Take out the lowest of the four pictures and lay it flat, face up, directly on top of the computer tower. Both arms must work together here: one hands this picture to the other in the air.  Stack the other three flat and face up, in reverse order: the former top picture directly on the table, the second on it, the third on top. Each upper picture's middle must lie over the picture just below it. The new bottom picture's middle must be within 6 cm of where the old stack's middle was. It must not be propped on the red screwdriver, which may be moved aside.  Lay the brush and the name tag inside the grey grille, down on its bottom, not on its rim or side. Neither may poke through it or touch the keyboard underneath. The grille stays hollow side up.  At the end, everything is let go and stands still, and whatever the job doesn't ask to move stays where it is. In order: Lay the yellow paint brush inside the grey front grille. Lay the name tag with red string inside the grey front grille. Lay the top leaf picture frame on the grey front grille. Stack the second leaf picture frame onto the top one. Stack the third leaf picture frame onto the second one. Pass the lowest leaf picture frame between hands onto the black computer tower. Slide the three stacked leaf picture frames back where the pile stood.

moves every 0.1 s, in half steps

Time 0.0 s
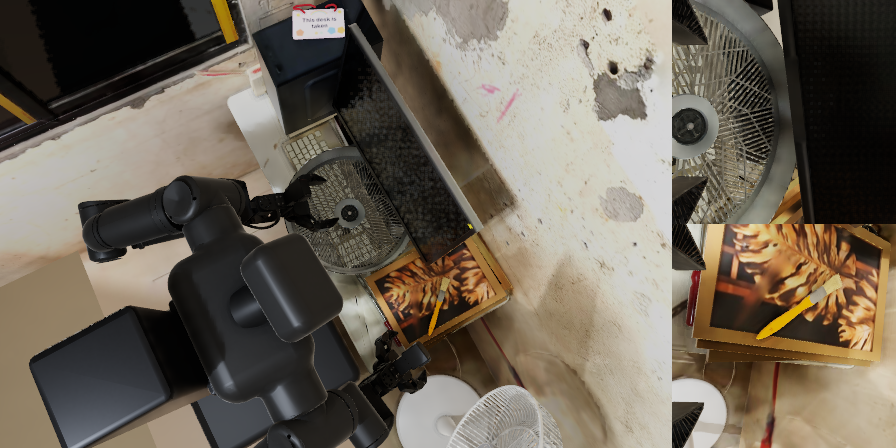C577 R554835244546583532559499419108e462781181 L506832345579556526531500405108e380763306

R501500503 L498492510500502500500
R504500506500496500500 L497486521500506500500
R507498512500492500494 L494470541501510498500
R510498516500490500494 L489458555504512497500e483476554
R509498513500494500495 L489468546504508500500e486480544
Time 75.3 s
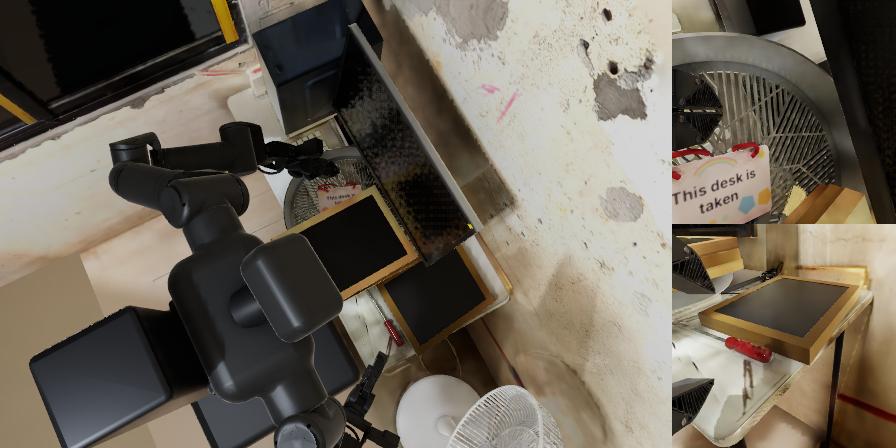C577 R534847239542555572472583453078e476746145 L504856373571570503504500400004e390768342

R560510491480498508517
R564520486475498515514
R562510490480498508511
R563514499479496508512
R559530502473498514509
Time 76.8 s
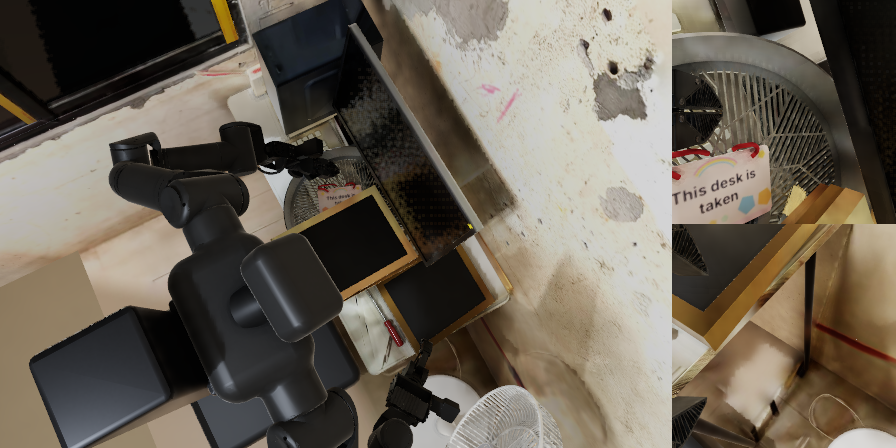C577 R561865242524586545458551425102e501766154 L504856373571570503504500400004e390768342

R506510505497498501500
R504508502
R505506503
R504510502
R504512502
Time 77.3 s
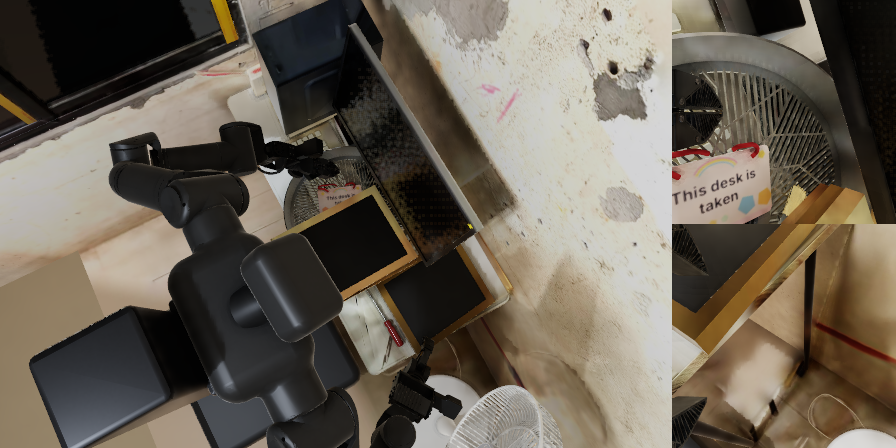C577 R562867243523586545459550424102e502768156 L504856373571570503504500400004e390768342

R504510502
R502506501
hold
hold
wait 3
R500508500
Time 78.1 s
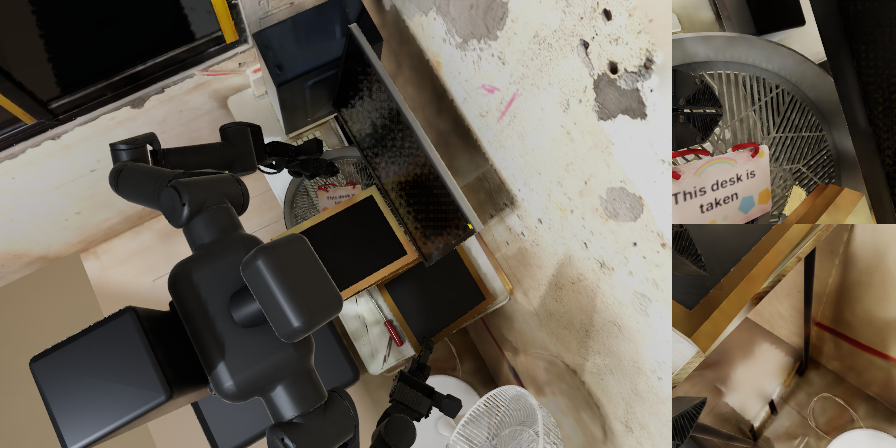C577 R562868243523586544459550424102e502769157 L504856373571570503504500400004e390768342

R500514500
R497520496
R497520492
R493516483
R491510476
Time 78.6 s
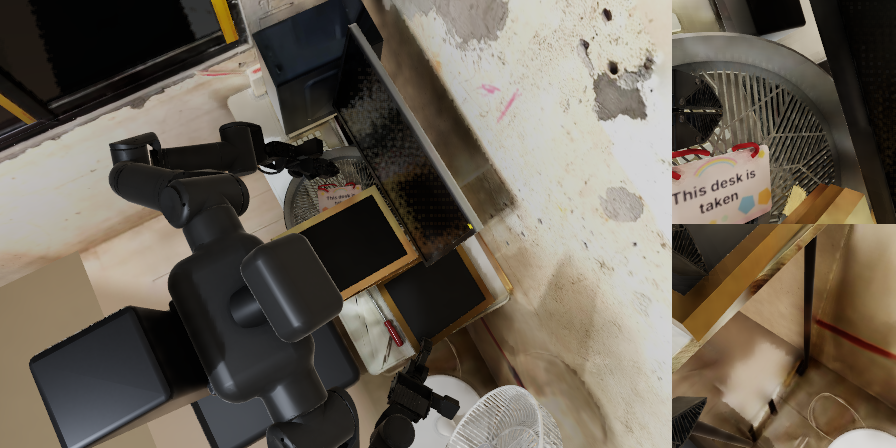C577 R562871242524586545459551425102e502769157 L504856373571570503504500400004e390768342

R488508465
R487508458
R486508456
R481508456
R482506454
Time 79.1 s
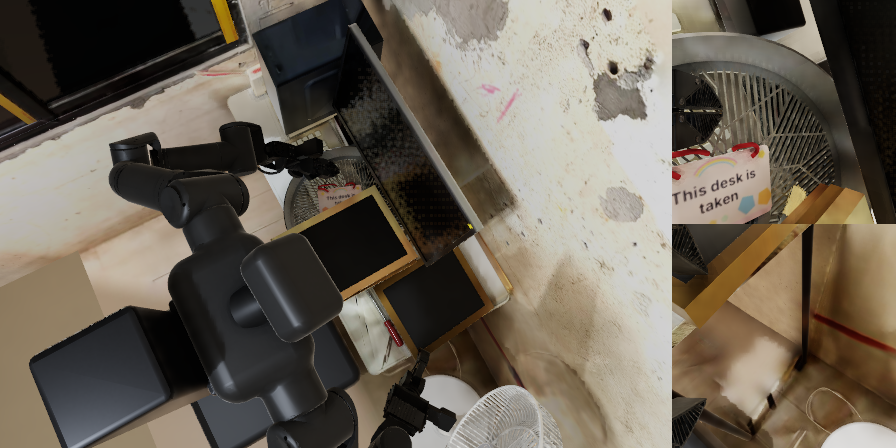C577 R559872234524586546459552425103e501764153 L504856373571570503504500400004e390768342

R481506456
R485506466
R486506473
R488506474
R490506475
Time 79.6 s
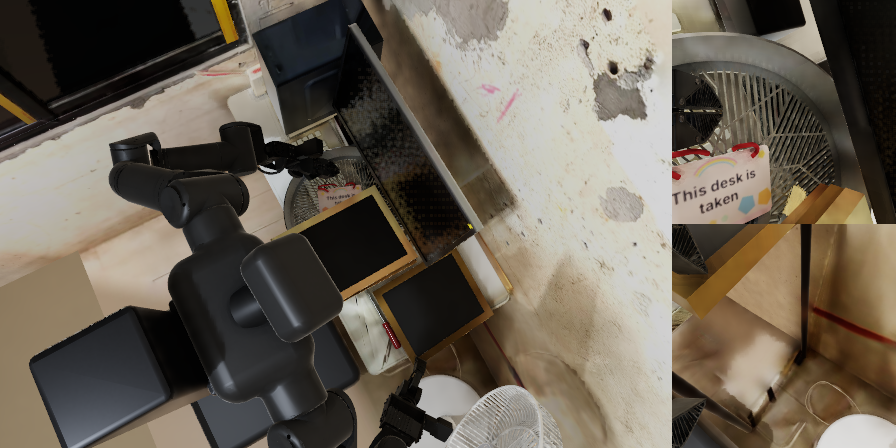C577 R557872229524586546459552425104e499761150 L504856373571570503504500400004e390768342

R491506476e489496495
R491506478e488496497
R493506483
R493506483
R493506483
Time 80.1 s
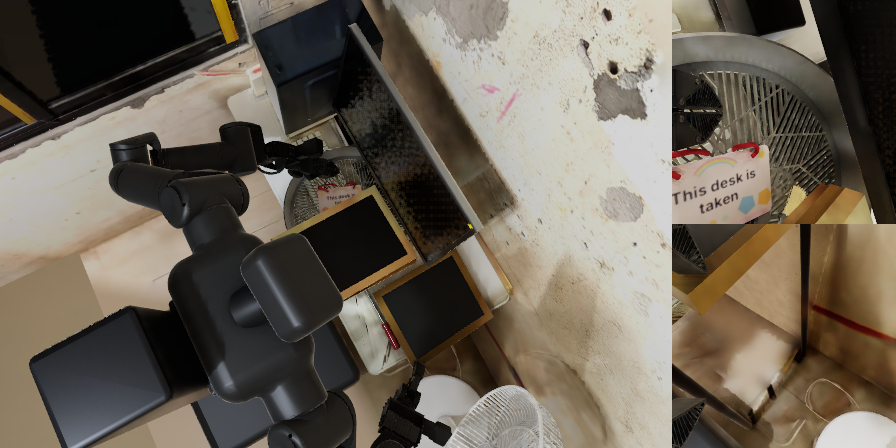C577 R556872227524586546459552425104e498760150 L504856373571570503504500400004e390768342

R492506480
R493506481
R493506486
R494506488
R496506489
R496506489
R496506489
R496506489
R496506489
R495506491
R496500494
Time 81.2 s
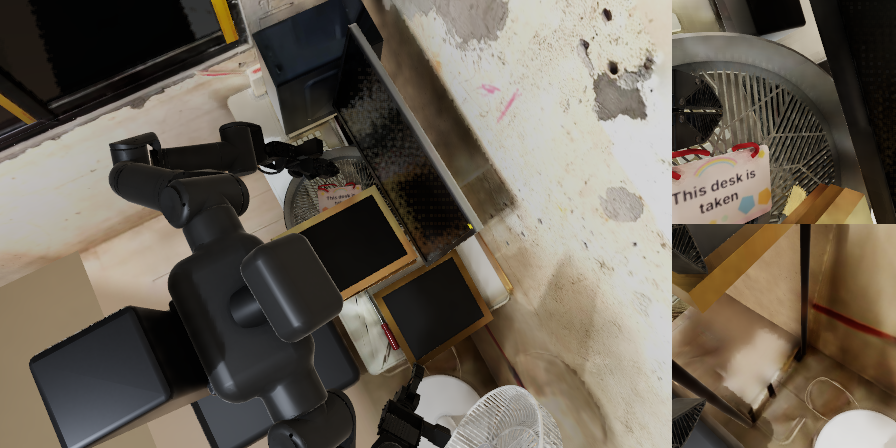C577 R556872225524586546459551425104e498759149 L504856373571570503504500400004e390768342

R497494496500502500500
R501486503509500495492
R506480512518500491492
R508484511524498487486
R507488508527498484489
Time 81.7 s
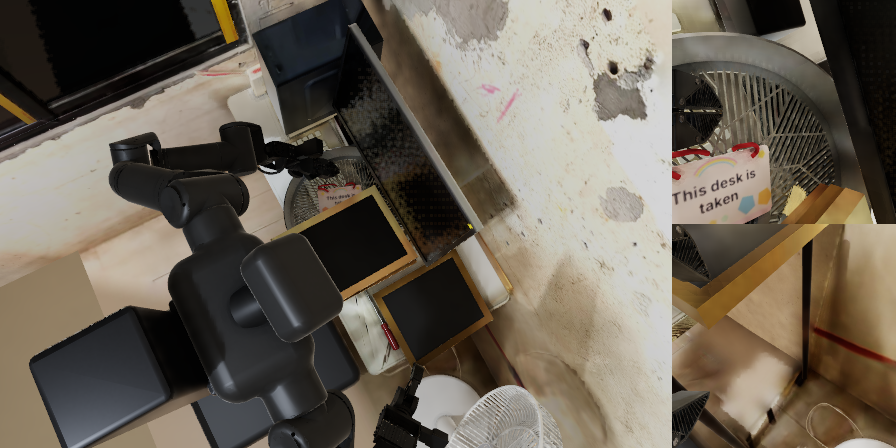C577 R557868228529576557464564432093e496757148 L504856373571570503504500400004e390768342

R507492503529500485485
R506492505532500484489
R506494505532500484485
R505494509530500483489
R508492511530500483485
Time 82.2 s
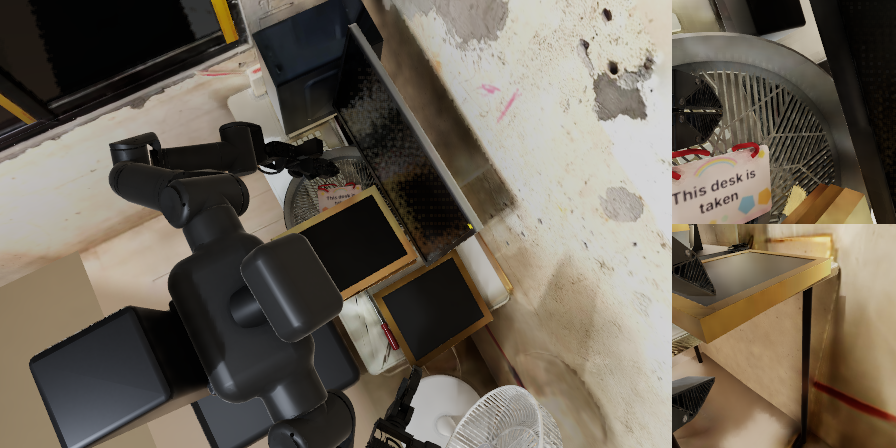C577 R558866230539552576476585454072e493761151 L504856373571570503504500400004e390768342

R508492511532498484489
R510492511532498484485
R512492512532500484489e502550538
R512494517532500484490
R515496516529502485494
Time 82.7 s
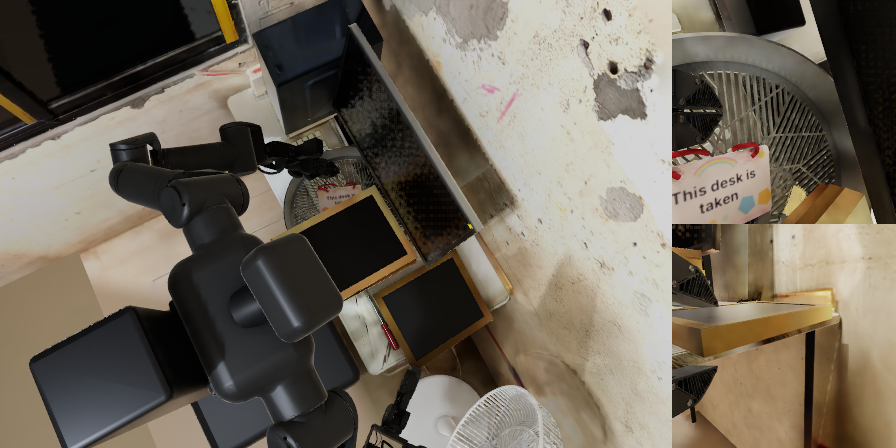C577 R559863232543522588490597480055e494772159 L504856373571570503504500400004e390768342

R513498515519502489500
R511500514514500493500
R509496513515500492500
R511498514515500492500
R509498513512500493500
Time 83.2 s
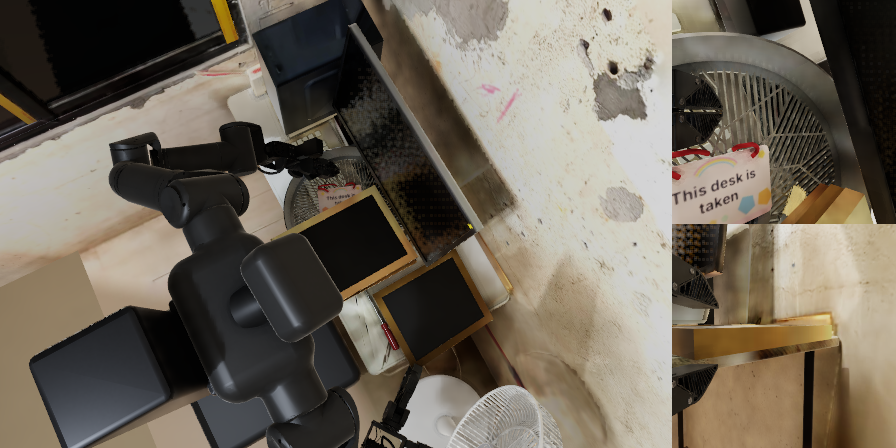C577 R561863234544507590497600494053e497779167 L504856373571570503504500400004e390768342

R510498511512500494500
R508496511512500494500
R505498509506500496460
R506498507504500497460
R503498504501500498460
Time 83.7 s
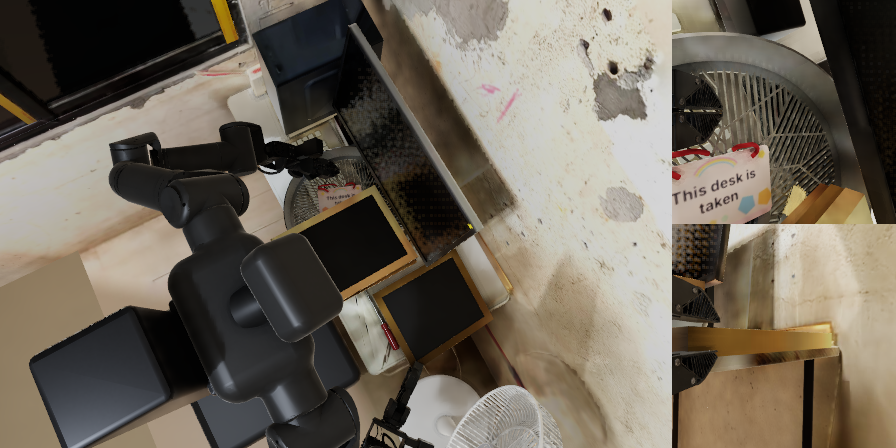C577 R561863236544501590500600499027e500782171 L504856373571570503504500400004e390768342

R503498504501502498474
R503498504500500500474
R502498501500500500474
R504496502
R502498501
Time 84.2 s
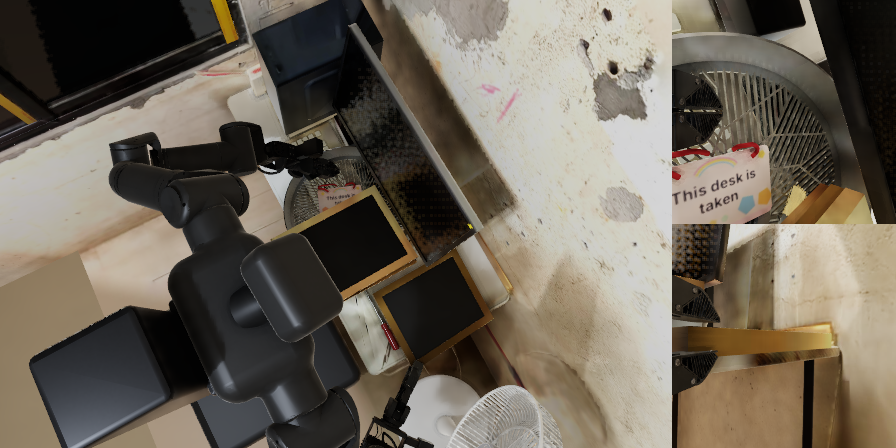C577 R561863236544501590500600500027e500782171 L504856373571570503504500400004e390768342

hold
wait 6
R504492497
R504486497 L500498500
R500472491503500499490 L500494500
R496462489 L500492500
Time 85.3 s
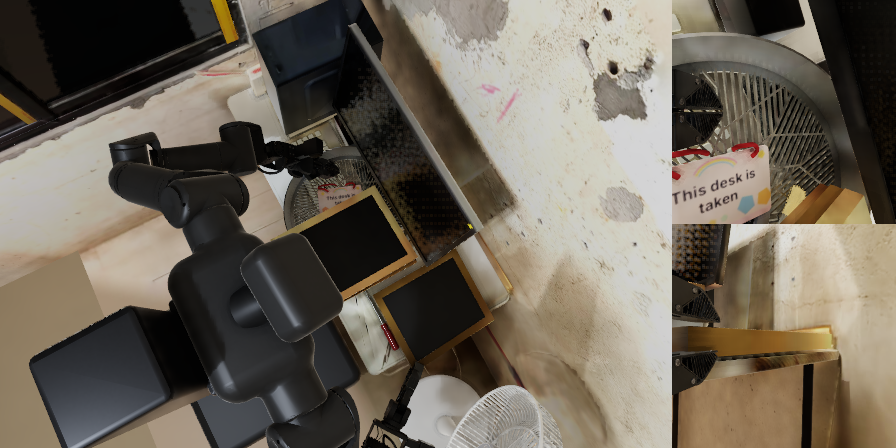C577 R561860235544501590500600499027e498780168 L504855373571570503504500400004e390768342

R479454479505502498490 L498486499
R460452472 L498482499
R441464465503504499490 L493472497495498496500
R438472464 L492462494493496492500
R438476466 L491460496493494492500
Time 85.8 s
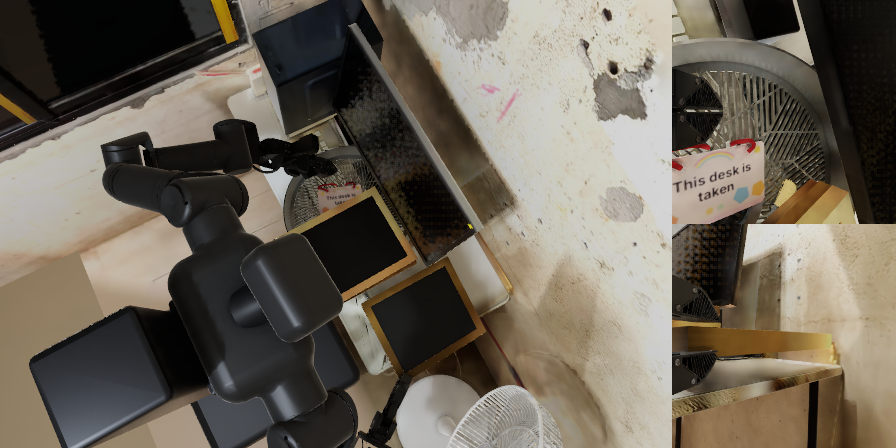C577 R550852227546499589501600500027e489771159 L502850372573569502507496400004e387765340

R442474468502502501490 L490450493489494490500
R440472467e452468479 L485444490484494488500
R438472468502504501490e450468483 L480442491484492488500
R440454467 L475438488478490485500
R439436469 L471432482473490483500
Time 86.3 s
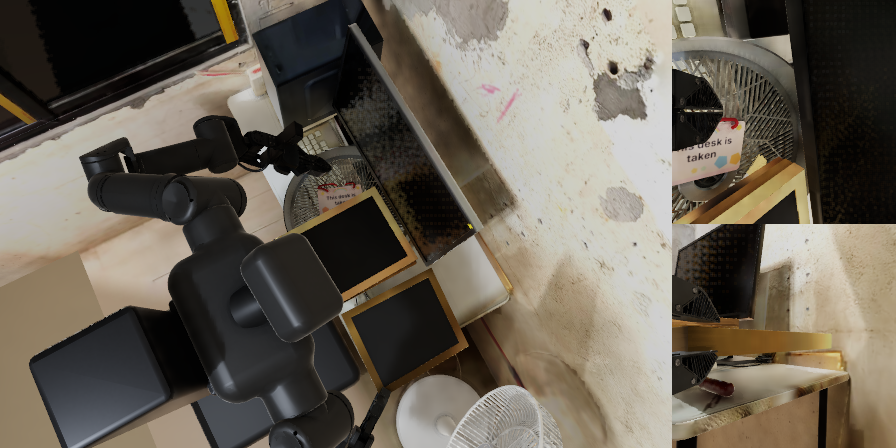C577 R536844219548499588501600500027e479761153 L498836368580560495512477403004e380760333

R452426475502498501490 L471444486475492484500
R468426483 L475458488477494487500
R479426488503496499490 L478466490481494489500
R479426497503494499490 L477466489478494490500
R481424502502494501490e487434481 L478464485477494489500
